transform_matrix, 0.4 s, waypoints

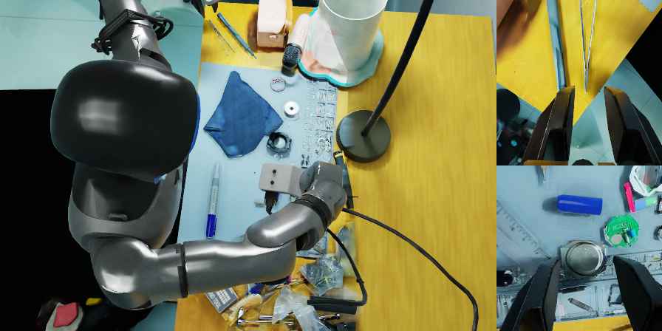R 250 41 18, -15 4 -99, 14 99 2, 40. L 45 417 50, 20 -29 -94, -82 -57 0, 22. Camera 165 -155 915, -2 27 -96, 100 6 0
right matrix: -0.978 0.140 -0.155 0.250 0.135 0.990 0.040 0.041 0.159 0.018 -0.987 0.018; gripper: 0.040
left matrix: 0.533 -0.823 0.198 0.045 -0.769 -0.568 -0.293 0.417 0.353 0.004 -0.936 0.050; gripper: 0.022

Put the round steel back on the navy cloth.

right matrix: -0.979 0.131 -0.158 0.249 0.128 0.991 0.031 0.038 0.160 0.010 -0.987 0.014; gripper: 0.041
left matrix: 0.533 -0.823 0.199 0.046 -0.768 -0.568 -0.295 0.417 0.355 0.004 -0.935 0.050; gripper: 0.023
